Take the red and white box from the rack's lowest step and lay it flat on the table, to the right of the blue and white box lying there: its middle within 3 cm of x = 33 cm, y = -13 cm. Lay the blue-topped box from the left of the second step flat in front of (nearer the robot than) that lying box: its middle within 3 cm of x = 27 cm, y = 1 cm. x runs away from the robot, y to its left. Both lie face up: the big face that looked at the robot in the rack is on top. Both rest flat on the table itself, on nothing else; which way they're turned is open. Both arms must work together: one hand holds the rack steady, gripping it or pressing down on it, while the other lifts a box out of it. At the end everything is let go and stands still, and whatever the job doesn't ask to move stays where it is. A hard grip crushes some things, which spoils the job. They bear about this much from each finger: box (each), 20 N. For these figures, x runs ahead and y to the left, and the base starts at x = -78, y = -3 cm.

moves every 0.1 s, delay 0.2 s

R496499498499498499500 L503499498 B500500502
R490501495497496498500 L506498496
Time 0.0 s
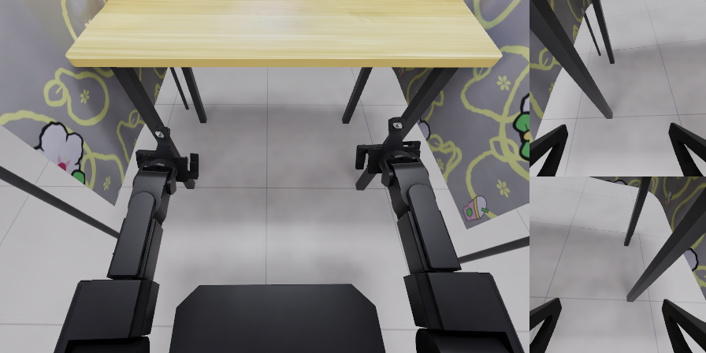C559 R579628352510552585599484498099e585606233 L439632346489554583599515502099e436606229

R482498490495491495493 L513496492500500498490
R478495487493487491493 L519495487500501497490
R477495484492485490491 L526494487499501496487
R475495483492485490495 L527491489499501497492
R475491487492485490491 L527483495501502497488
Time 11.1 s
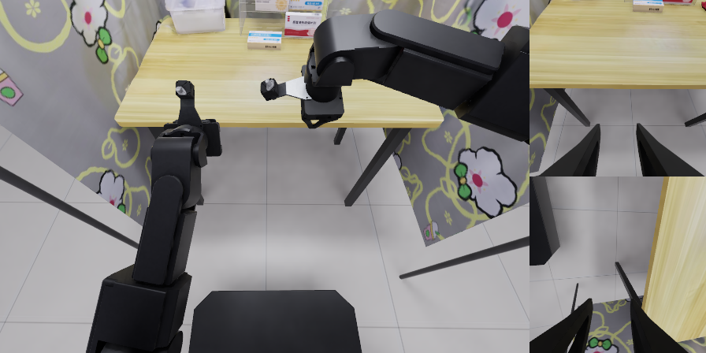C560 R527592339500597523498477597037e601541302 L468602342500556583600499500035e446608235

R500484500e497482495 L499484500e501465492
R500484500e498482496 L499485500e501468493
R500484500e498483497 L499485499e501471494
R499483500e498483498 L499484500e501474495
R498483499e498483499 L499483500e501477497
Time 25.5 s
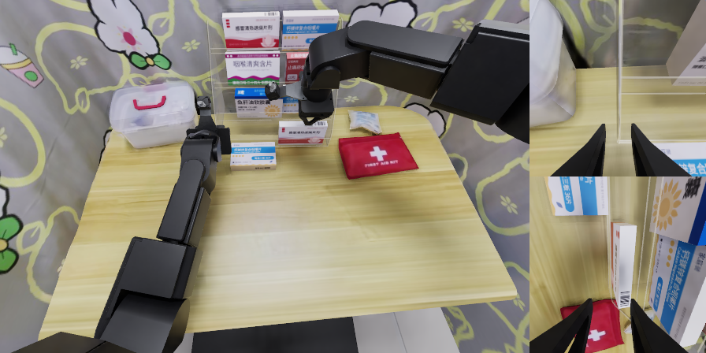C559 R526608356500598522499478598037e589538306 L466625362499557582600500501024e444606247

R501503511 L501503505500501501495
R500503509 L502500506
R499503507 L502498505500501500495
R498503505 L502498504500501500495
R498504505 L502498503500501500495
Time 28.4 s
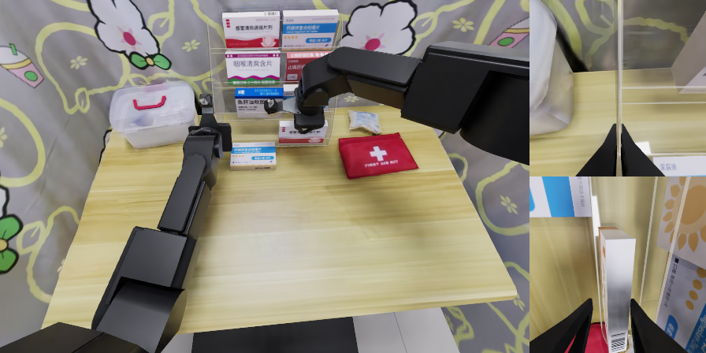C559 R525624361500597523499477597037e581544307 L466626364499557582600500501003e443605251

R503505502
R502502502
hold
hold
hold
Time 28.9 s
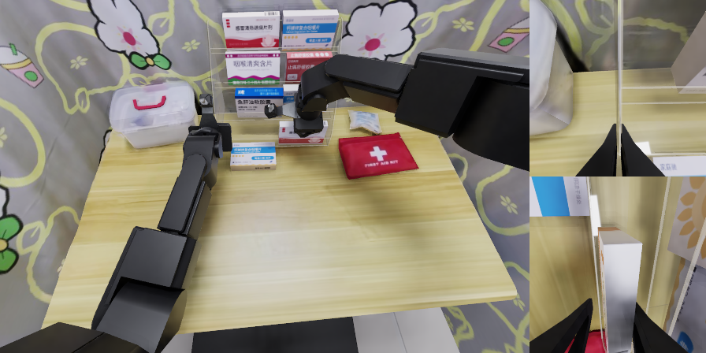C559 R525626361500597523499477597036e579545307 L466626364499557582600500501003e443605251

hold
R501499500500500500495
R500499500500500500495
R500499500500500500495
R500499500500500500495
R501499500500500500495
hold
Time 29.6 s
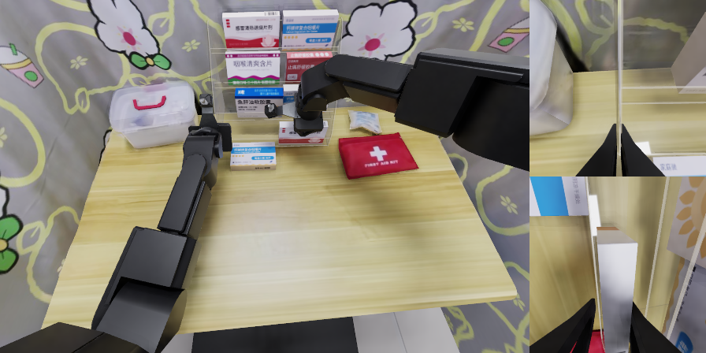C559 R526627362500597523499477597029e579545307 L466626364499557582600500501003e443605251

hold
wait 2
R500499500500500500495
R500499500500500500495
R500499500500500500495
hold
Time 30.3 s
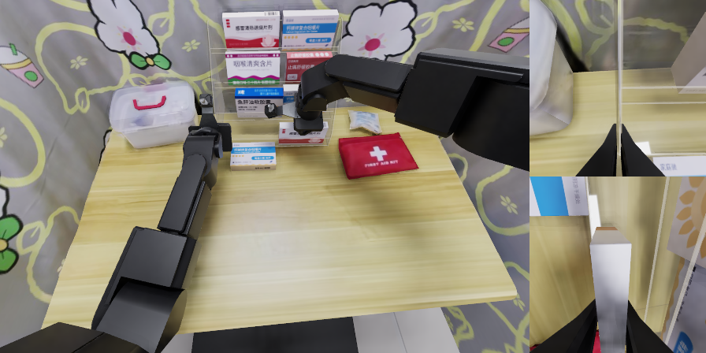C559 R526627362500597523499477597022e579545307 L466626364499557582600500501003e443605251

hold
hold
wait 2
R500499500500500500495
R500499500500500500495
hold
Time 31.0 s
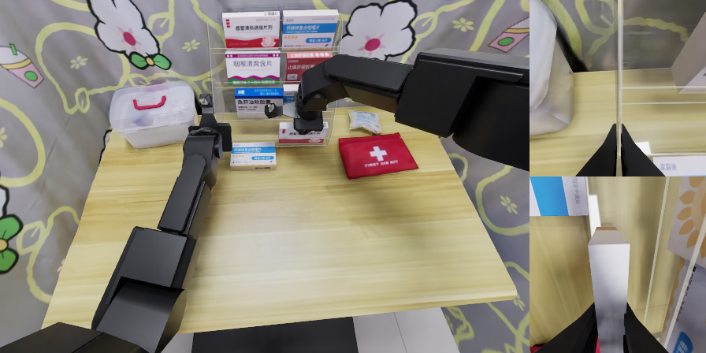C559 R526627362500597523499477597018e579545307 L466626364499557582600500501003e443605251

hold
hold
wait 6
R500494499
R500489498
R496477495
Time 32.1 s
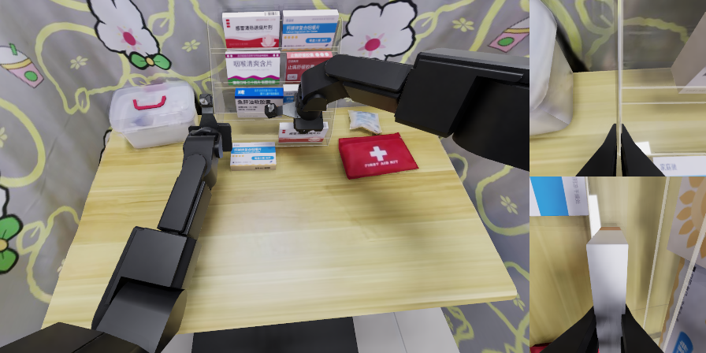C559 R526626361501597523499477597016e580545307 L466626364499557582600500501003e443605251

R499467494
R499462495503502503500
R496464492504504504500
R495475484504509505500e523507489
R495482482505513506500e522514486
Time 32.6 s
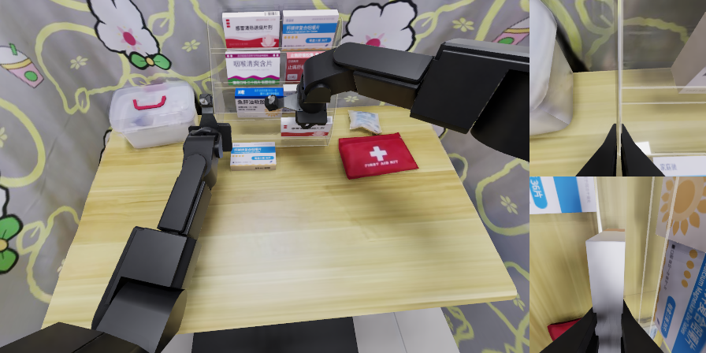C559 R526614358502597526507474596016e587544305 L466626364499557582600500501003e443605251

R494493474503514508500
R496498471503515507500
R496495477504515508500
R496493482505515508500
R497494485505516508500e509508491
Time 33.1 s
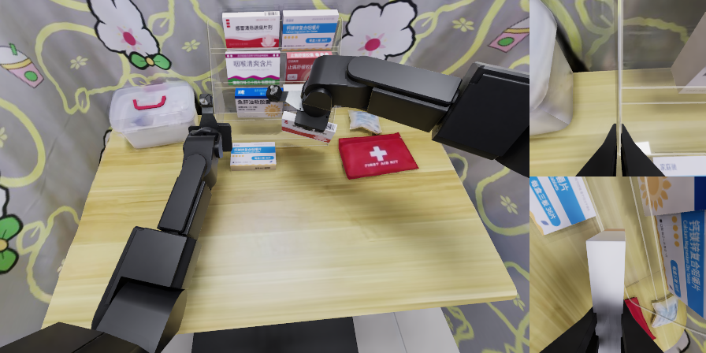C559 R526610350501595532537470588016e595550300 L466626364499557582600500501003e443605251

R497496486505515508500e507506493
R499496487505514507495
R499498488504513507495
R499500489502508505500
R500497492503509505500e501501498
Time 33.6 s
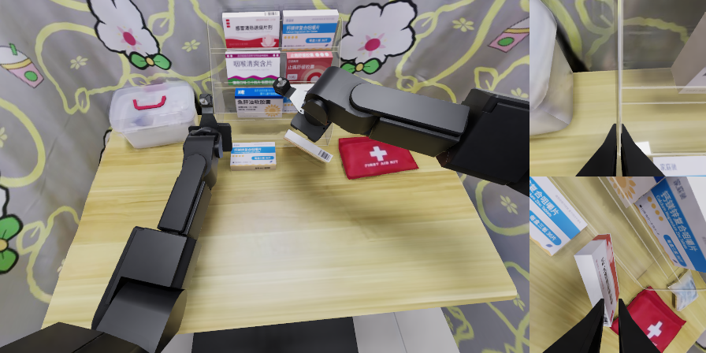C559 R525608345500591541565470569012e598555296 L466626364499557582600500501003e443605251

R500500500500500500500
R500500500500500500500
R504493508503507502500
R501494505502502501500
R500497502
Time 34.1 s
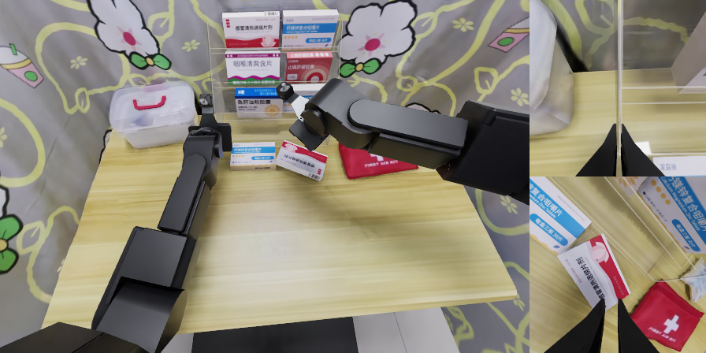C559 R525608343499591542572471563012e598557295 L466626364499557582600500501003e443605251

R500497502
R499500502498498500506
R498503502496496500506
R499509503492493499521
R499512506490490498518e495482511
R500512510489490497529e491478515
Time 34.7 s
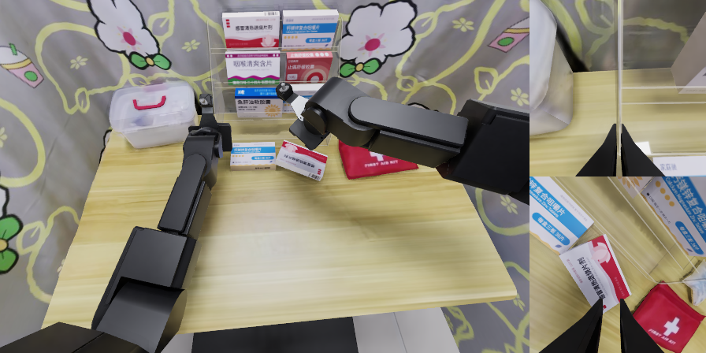C559 R524612341497594535566476571024e597556296 L466626364499557582600500501003e443605251

R500512511489488495521
R496515508488489496530
R497514507489491497521
R500509509493494498511
R502506509495496498518
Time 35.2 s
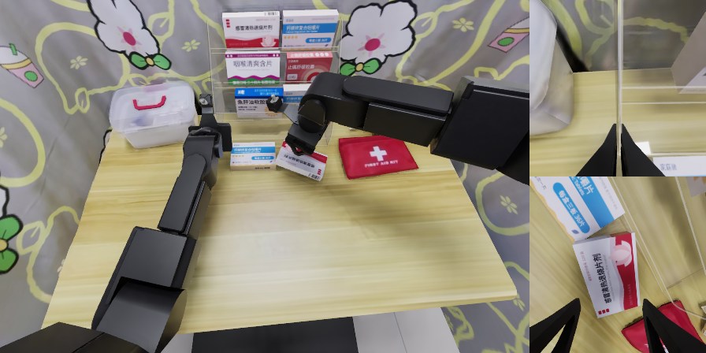C559 R522619342495599512546491588070e593550301 L466626364499557582600500501003e443605251

R500505506494496498518e486486511
R497505505495496498510e484485511
R499502508497495497500
R499502505497497499500
R500503505497498499507
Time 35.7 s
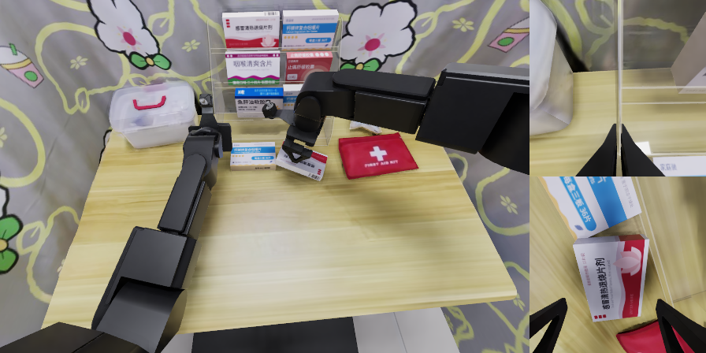C559 R521623343497600502537499593087e587547304 L466626364499557582600500501003e443605251

R499502504496497499507
R498500505498499499505
R498497505e494491504
R500496504e497492503
R501495505
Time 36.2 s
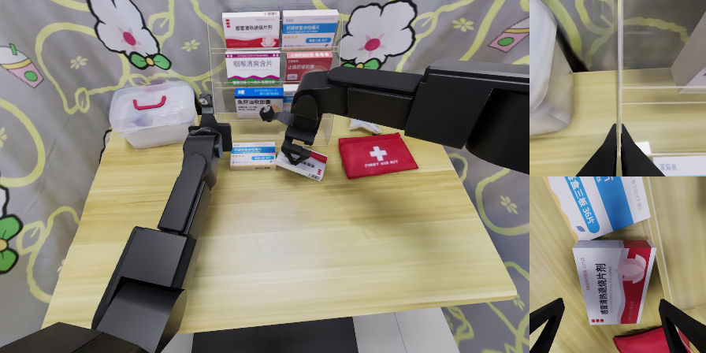C559 R521626343498600496533504594093e583546306 L466626364499557582600500501003e443605251

R499496504
R499497503
R499497503
R499497502
R499498501
hold
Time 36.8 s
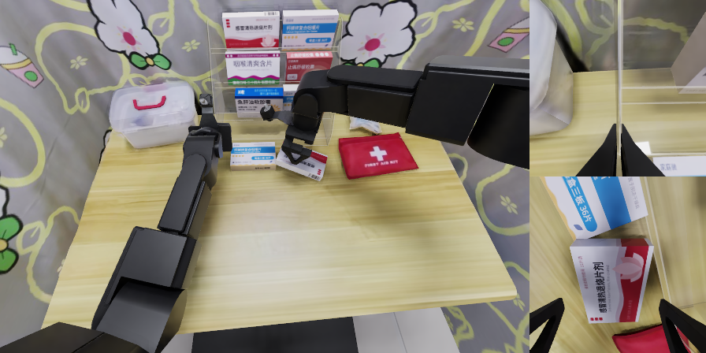C559 R522625344499600497533503594093e583545306 L466626364499557582600500501003e443605251

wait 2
R499502498499499501500
R499505498
R499513497498499500500
R500519495
R501524494
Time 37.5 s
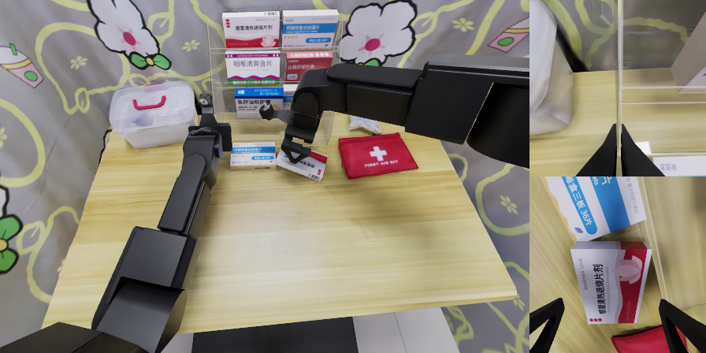C559 R521625345498600497532504595093e582545307 L466626364499557582600500501003e443605251

R503528492497500499500
R504527494
R504524497
R504519497
R505515495
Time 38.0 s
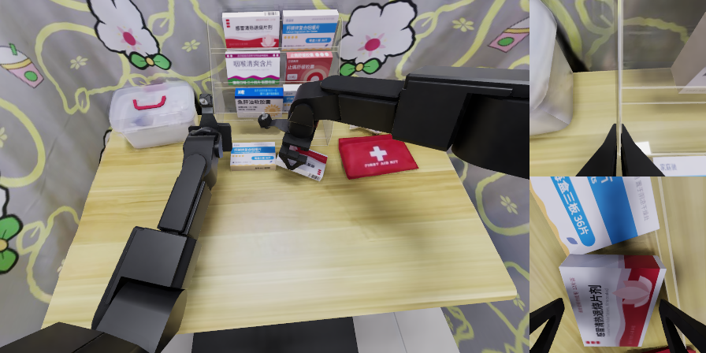C559 R519634344496600495532506595093e578549307 L466626364499557582600500501003e443605251

R504511495499500499496
R503508495
R503507495
R503507495
R503507495
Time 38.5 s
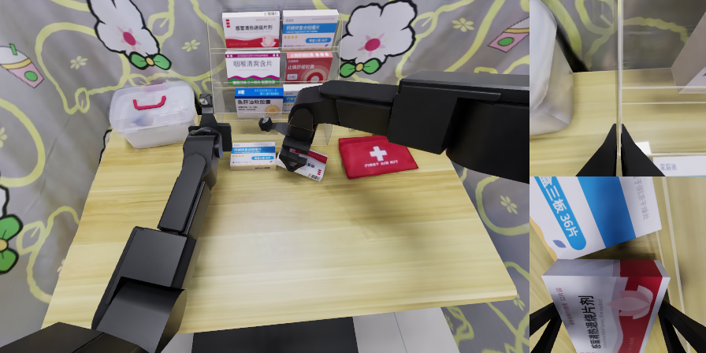C559 R520636344497600495532506594090e577550306 L466626364499557582600500501003e443605251

R503507495
R502505496500499499495
R502502498500500499495
R501500499500500500494
hold
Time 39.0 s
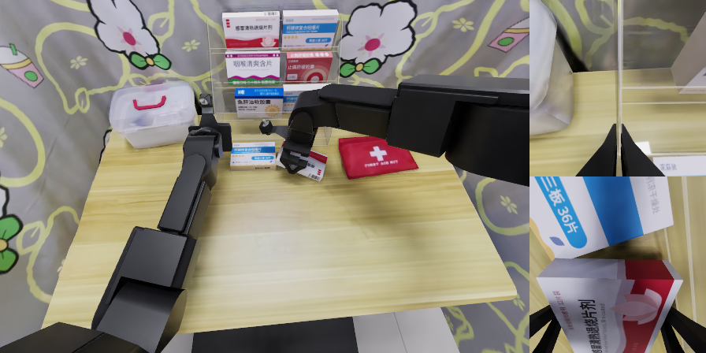C559 R521638343498600495532506595085e577551306 L466626364499557582600500501003e443605251

hold
hold
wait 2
R499500500500500500495
R500500500500500500495
hold
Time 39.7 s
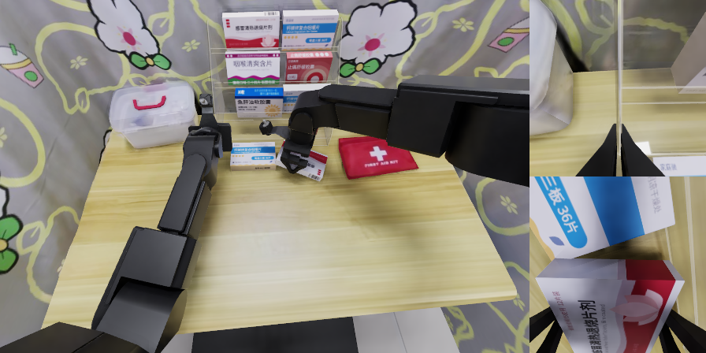C559 R521638343498600494532506595080e577551306 L466626364499557582600500501003e443605251

hold
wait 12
R500499500500500500495
R500499500500500500495
R499499500500500500494
R500499500500500500495
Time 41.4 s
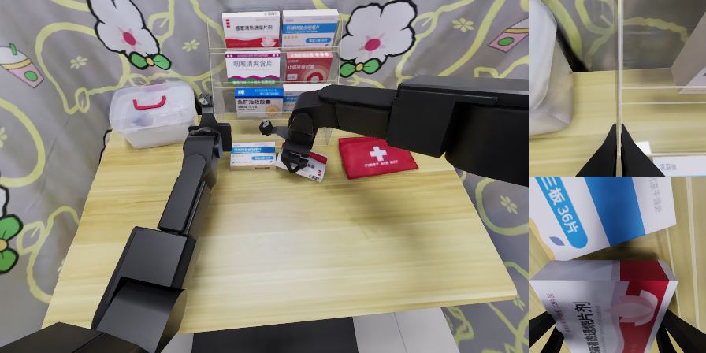C559 R521638343498600494532506595075e577551306 L466626364499557582600500501003e443605251

R500499500500500500495
R500495500500500500507
R500490499
R497478494502501501500
R498468492504503503500
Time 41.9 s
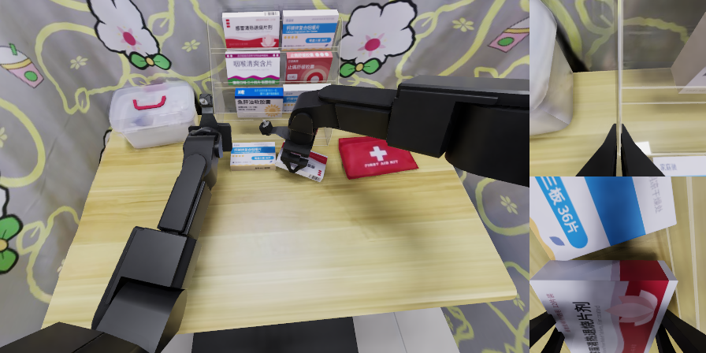C559 R520638342498600494531506595075e579551305 L466626364499557582600500501003e443605251

R498463488505504505500
R496460487506505505500
R492469488504502505500
R492478492503499504500
R496486500
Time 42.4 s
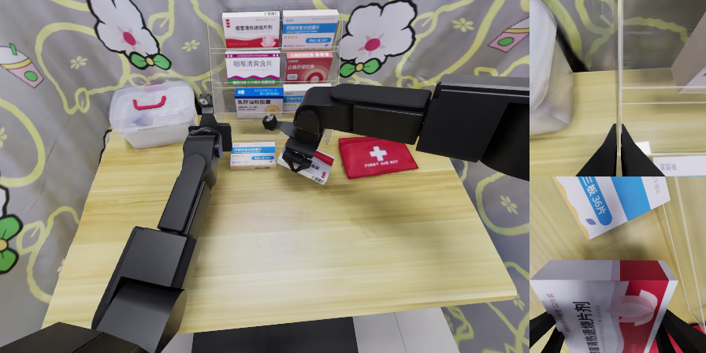C559 R521626336495600501540501592075e588549303 L466626364499557582600500501003e443605251

R499490502
R501492505
R501492505
R501492505
R501492505
R500493504
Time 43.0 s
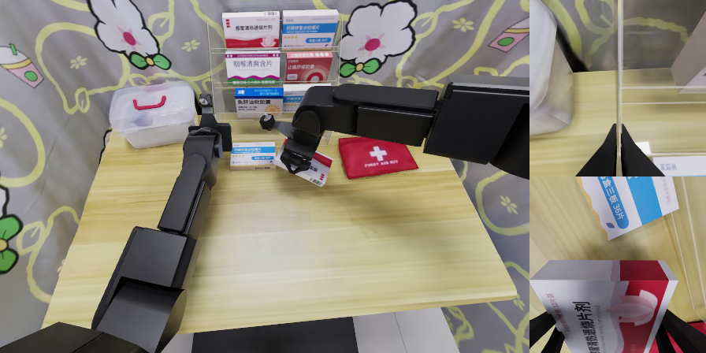C559 R520624335493600502540501592075e590548303 L466626364499557582600500501003e443605251

R499495502
R500498500
hold
hold
hold
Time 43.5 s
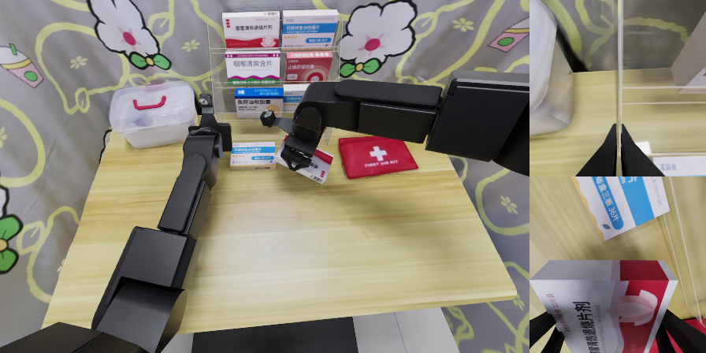C559 R520623336493600503540500592075e592548302 L466626364499557582600500501003e443605251

R500498500502502501500
R501496499504504503500
R502495496508506506500
R503495493511508507500
R502497485511509508500
R499498483511509510500
R498495483511508511500
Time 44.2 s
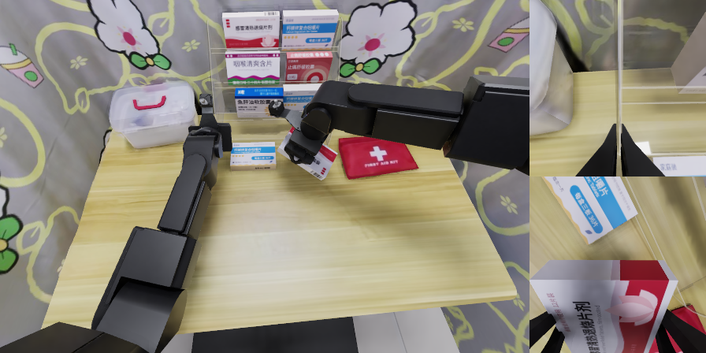C559 R522618338485596525556487582075e599550297 L466626364499557582600500501003e443605251

R500494485512509510500
R500495485512510509500
R499497484512509510500
R498499484511509510500
R501501486511510509500
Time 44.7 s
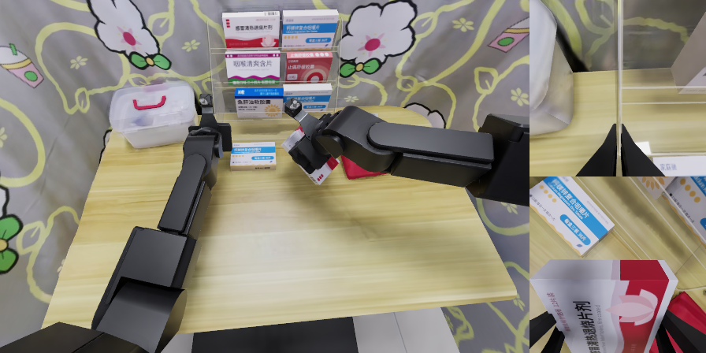C559 R523613336477583550571479567075e606557289 L466626364499557582600500501003e443605251

R500502487512510510500
R500505487511510510500
R502507487511510509500
R501507489511511509500
R499507488511511510500
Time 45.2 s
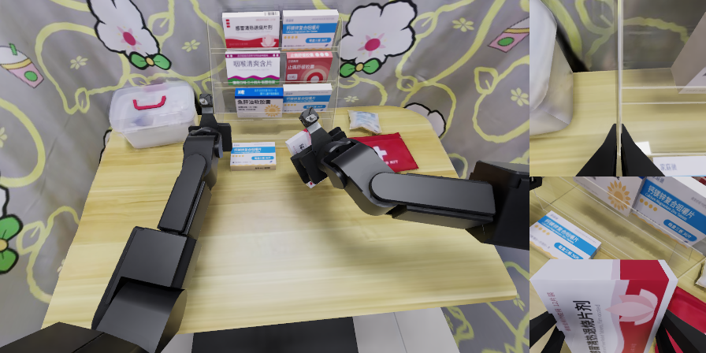C559 R526612333478561576588478543075e606570279 L466626364499557582600500501003e443605251

R497506488511510510500
R497508489511510510500
R501507491512511509500e485534469
R502510491511512508500
R503511491510513509500
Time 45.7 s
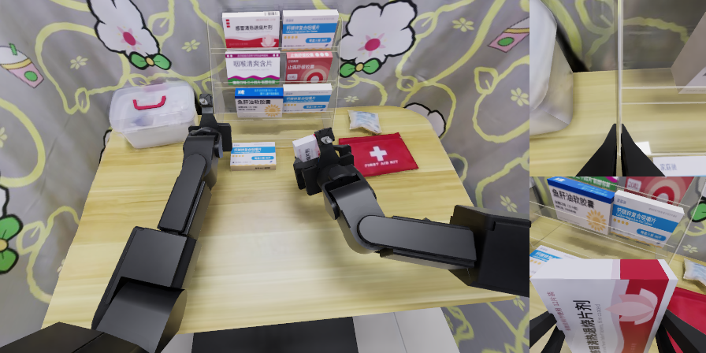C559 R526610331483537591596485524075e602583269 L466626364499557582600500501003e443605251

R502511492510512509500
R502511492510511508500
R503520492505509506500
R503525493502507504500
R503524496500505501500
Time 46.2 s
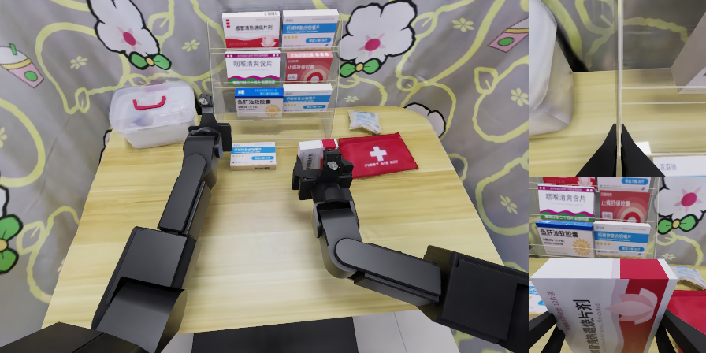C559 R528611329496514599600498504075e595595256 L466626364499557582600500501003e443605251

R501525496497503500500
R500518496
R500515495
R499512494
R499510494
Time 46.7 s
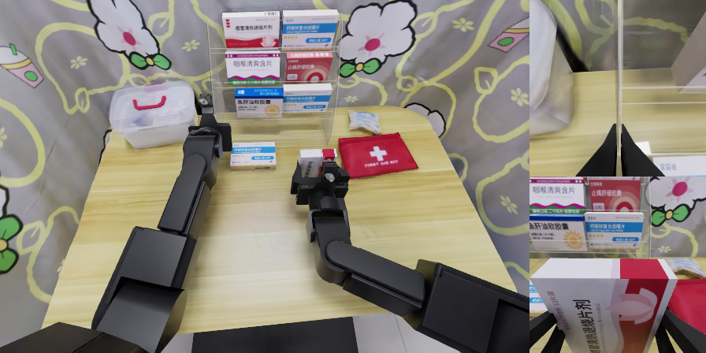C559 R529617329500512599600499501075e592599250 L466626364499557582600500501003e443605251

R499509494498500500514
R498508495
R500509495
R499506496498501500494
R499503498499500500495
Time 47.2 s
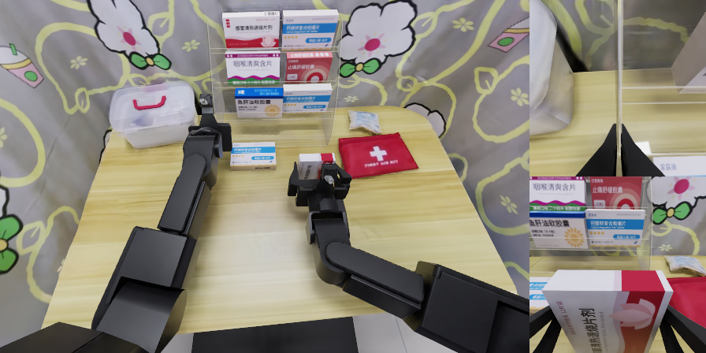C559 R528618329499513599600499501087e591599250 L466626364499557582600500501003e443605251

R498500499500500501494
hold
hold
hold
hold
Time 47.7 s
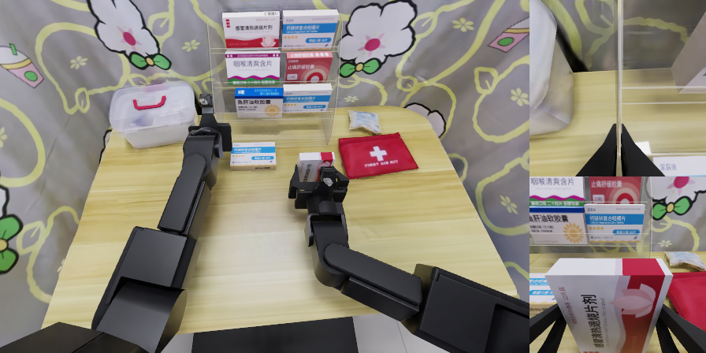C559 R528619328500514599600500500080e591600249 L466626364499557582600500501003e443605251

hold
R500499500500500500512
R500500500500500500512
R500499500500500500507
hold
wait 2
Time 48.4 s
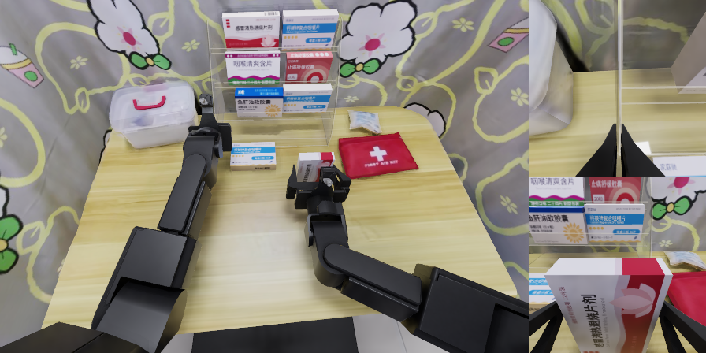C559 R528619328500514599600500500090e591600249 L466626364499557582600500501003e443605251

R500499500501500500509
R500499500501500500509
R501500500500500500506
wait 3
R500497498498500500500
R501494497495500500500
R498480494493499500500
